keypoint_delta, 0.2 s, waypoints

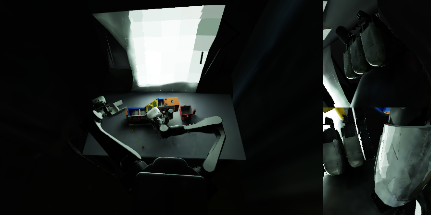R -29 1054 555, -20 97 10, 34 17 -93, 70, tips 27 118 76, 29 24 82, 27 73 8, 43 70 -3, 56 69 -17. L -405 1127 712, 44 83 34, -61 0 79, 35, tips 26 -99 81, 27 -38 83, 22 -72 16, 38 -71 6, 54 -70 -5. Camera 1221, 1 84 54, 100 -2 0

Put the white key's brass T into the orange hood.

R452545484558504509558499541t501495500i501505499 L499500500498500505505500495t500501500i500499500m500500500r500500500
